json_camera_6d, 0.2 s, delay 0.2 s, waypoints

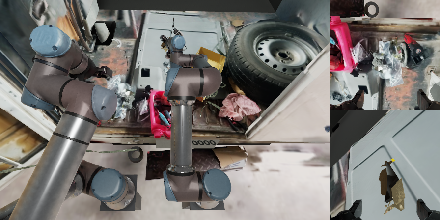R 15 -474 1293, -21 -30 93, 73 59 35, 88. L -274 -130 714, -2 9 100, -100 -2 -2, 87. Camera 930, 2 -53 -85
{"right": {"position": [0.015, -0.474, 1.293], "rotation": [0.651, -0.754, -0.091, 0.729, 0.587, 0.352], "gripper": 0.088}, "left": {"position": [-0.274, -0.130, 0.714], "rotation": [-0.014, 0.996, -0.087, -1.000, -0.016, -0.022], "gripper": 0.087}}

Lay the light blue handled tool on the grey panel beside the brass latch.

{"right": {"position": [0.019, -0.481, 1.259], "rotation": [0.645, -0.758, -0.098, 0.735, 0.580, 0.353], "gripper": 0.088}, "left": {"position": [-0.274, -0.130, 0.714], "rotation": [-0.014, 0.996, -0.087, -1.000, -0.016, -0.022], "gripper": 0.087}}
